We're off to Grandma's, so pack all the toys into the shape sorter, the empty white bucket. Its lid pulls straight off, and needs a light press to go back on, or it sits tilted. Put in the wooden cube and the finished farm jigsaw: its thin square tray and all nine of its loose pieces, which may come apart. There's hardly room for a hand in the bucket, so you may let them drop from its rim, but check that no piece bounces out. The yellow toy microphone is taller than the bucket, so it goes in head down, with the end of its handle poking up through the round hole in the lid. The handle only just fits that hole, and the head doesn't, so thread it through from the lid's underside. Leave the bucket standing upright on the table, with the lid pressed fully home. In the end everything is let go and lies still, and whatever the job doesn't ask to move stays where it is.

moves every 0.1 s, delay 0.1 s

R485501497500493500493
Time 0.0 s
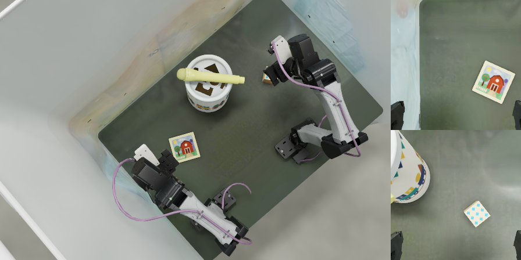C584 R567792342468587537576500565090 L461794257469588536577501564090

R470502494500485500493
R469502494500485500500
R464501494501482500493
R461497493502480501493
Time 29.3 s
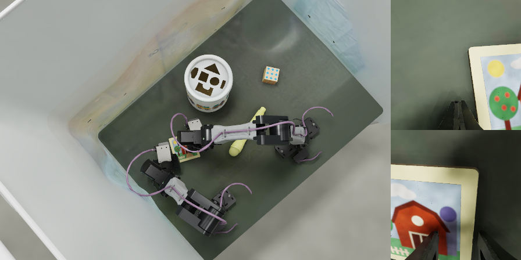C584 R496867276481598491593521529031 L471868270500578562598487515000

R491504504503501501500 L513511496495498497500
R494504504503501501500 L510510495495498496500
R495504504503501501500 L509510494495499496500
R495504504503501501500 L509511494494499497500
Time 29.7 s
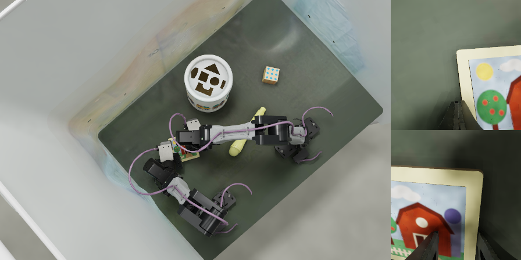C584 R495867276480598491593521529031 L472868271500578563598487516000

R495504504503501501500 L509511494494499497500
R495504504503501501500 L509511494494499497500
R495504504503501501500 L509511494495499497500
R495504504503501501500 L509510494495499497500
R495504504503501501500 L509511494495500496500
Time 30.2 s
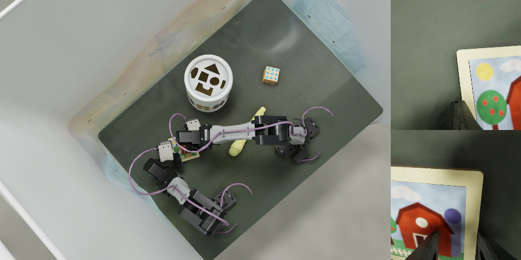C584 R495867276480598492593521529031 L472868271500578563598488516000

R496503503 L509511494494500496500
R496504503 L509510494494500496500
R495503503 L508510494495500496500
R495503504 L508510495495500497500
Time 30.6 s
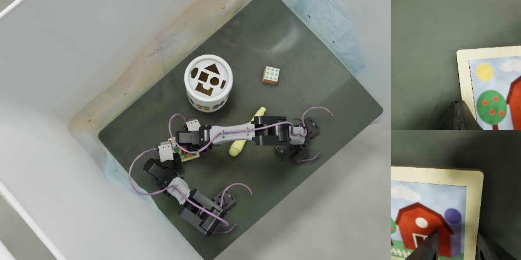C584 R495867276481598492593521529031 L472868271499578563598488516000

R495503503 L508510495495500497500
R496503503 L508510495495500497500
R495503504 L508510494495500497500
R495503503 L509510494495500496500
R495503503 L508510494495500497500
R496503503 L508510495495500497500
R495503503 L508510495495500497500
R489501500500501507500 L513510494495501494500
R482498496499500514500 L519510493495502492500
R478494496497500520500 L520510493495502491500
R473490495495500526500 L522510493495502491500
R470485494494499530500 L523511493495503490500
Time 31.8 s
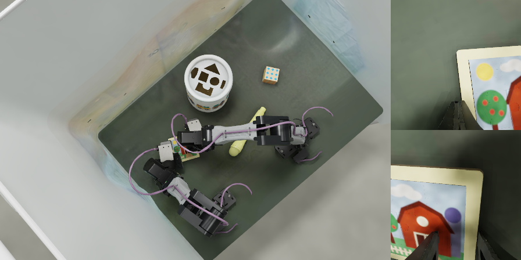C584 R495867276475597492592526529031 L472868271499578563598488516000

R466481494493499532500 L524511492495503489500
R467475494493493530500 L524511492495503489500
R468470494493488527500 L524511492495503489500
R469465494493483525500 L524511492495503489500
